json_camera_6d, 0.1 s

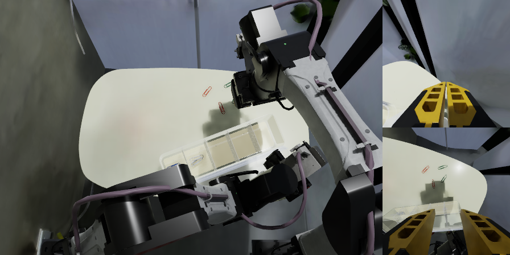R 133 -70 788, -3 15 99, 97 -22 6, 44. L 257 72 827, 78 -36 52, 55 79 -28, 0. Camera 853, -1 -33 -94
{"right": {"position": [0.133, -0.070, 0.788], "rotation": [-0.227, -0.964, 0.135, 0.973, -0.221, 0.063], "gripper": 0.044}, "left": {"position": [0.257, 0.072, 0.827], "rotation": [0.311, -0.501, -0.808, 0.548, 0.789, -0.278], "gripper": 0.000}}

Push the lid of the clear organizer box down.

{"right": {"position": [0.111, -0.064, 0.826], "rotation": [-0.247, -0.948, 0.202, 0.969, -0.239, 0.062], "gripper": 0.034}, "left": {"position": [0.246, 0.077, 0.849], "rotation": [0.350, -0.527, -0.775, 0.568, 0.777, -0.271], "gripper": 0.000}}
